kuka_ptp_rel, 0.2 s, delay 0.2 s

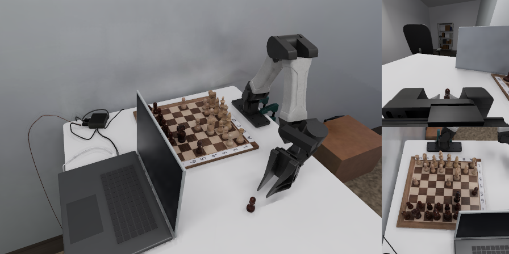R joints 80 118 48 58 63 11, 222 397 62, 95 28 -10, 28 -96 1, 27. Camera 584 732 644, -31 -72 -62, -92 39 0

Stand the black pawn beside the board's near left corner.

PTP_REL {A1 -7.30, A2 -4.33, A3 7.28, A4 -20.57, A5 -20.16, A6 -1.09}
GRIP(27.3)
